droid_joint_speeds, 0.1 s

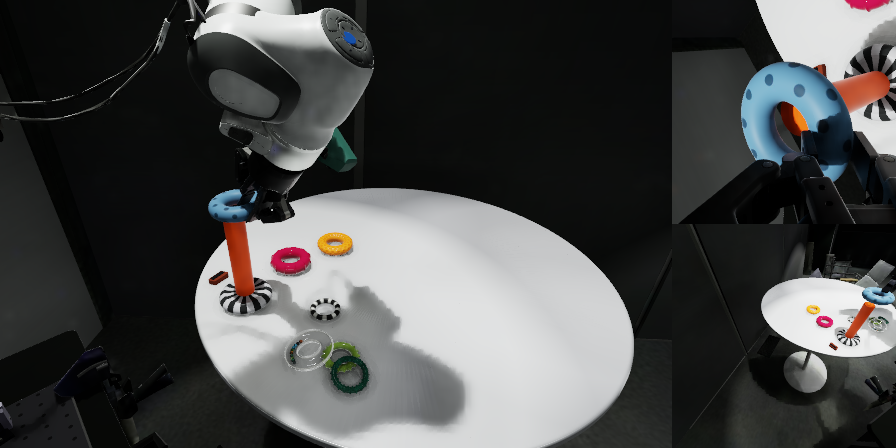R joints 3 1 -18 -131 43 111 140, 474 28 231, -3 66 -75, 3 -75 -66, 28. Camera 192 -493 508, 60 65 -47, 73 -68 -1

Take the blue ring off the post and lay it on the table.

[-0.08, 0.29, -0.04, 0.37, 0.10, -0.10, 0.06, 1.00]
